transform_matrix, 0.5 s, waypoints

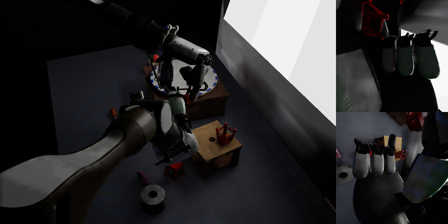R 434 -41 171, 63 78 3, -15 9 98, 63, tips 28 117 71, 30 29 78, 19 75 5, 35 73 -7, 50 72 -24. L 467 0 171, -40 -85 -34, 86 -47 17, 26, tips 39 -103 66, 38 -51 69, 19 -76 8, 34 -74 -5, 46 -74 -24. Camera 222 -608 667, 25 73 -64, 95 -32 0
right matrix: -0.762 -0.150 0.630 0.434 0.624 0.090 0.776 -0.041 -0.173 0.985 0.025 0.171; gripper: 0.063; thumb: 0.028 0.117 0.071; index: 0.030 0.029 0.078; middle: 0.019 0.075 0.005; ring: 0.035 0.073 -0.007; little: 0.050 0.072 -0.024
left matrix: 0.301 0.865 -0.402 0.467 0.224 -0.474 -0.852 0.000 -0.927 0.167 -0.337 0.171; gripper: 0.026; thumb: 0.039 -0.103 0.066; index: 0.038 -0.051 0.069; middle: 0.019 -0.076 0.008; ring: 0.034 -0.074 -0.005; little: 0.046 -0.074 -0.024

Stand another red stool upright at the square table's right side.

right matrix: -0.766 -0.154 0.624 0.459 0.614 0.109 0.781 -0.008 -0.188 0.982 0.011 0.175; gripper: 0.053; thumb: 0.029 0.114 0.071; index: 0.031 0.032 0.077
left matrix: 0.301 0.866 -0.400 0.467 0.224 -0.472 -0.853 0.000 -0.927 0.167 -0.336 0.171; gripper: 0.009; thumb: 0.039 -0.104 0.066
